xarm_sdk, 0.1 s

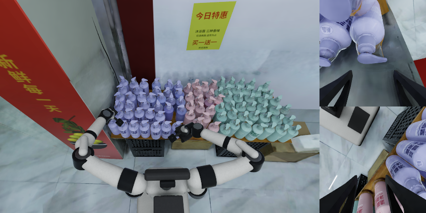R 293 -118 239, -7 12 -99, 87 50 0, 48. L 458 392 246, 23 37 -90, -84 54 1, 70. Camera -126 30 1308, 53 -1 -85, -2 -100 0
right.set_servo_cartesian([292.5, -118.3, 238.7, -179.9, -7.8, 120.0])
right.set_gripper_position(449)
left.set_servo_cartesian([458.3, 392.2, 246.3, 179.5, 25.9, -122.7])
left.set_gripper_position(659)

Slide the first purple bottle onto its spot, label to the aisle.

right.set_servo_cartesian([293.6, -118.3, 239.6, -180.2, -7.9, 119.8])
right.set_gripper_position(460)
left.set_servo_cartesian([457.4, 391.8, 239.7, 179.2, 25.8, -122.8])
left.set_gripper_position(670)
